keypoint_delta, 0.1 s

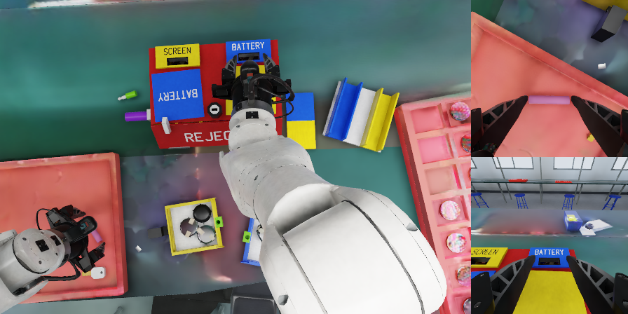R -9 713 261, -4 53 85, 100 0 5, 55. L -380 834 -92, 4 99 9, 57 5 -82, 79. Camera 868, -5 99 9, 100 5 0

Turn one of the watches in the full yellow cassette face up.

R500500500495500500504500500 L499500500502500496497499504
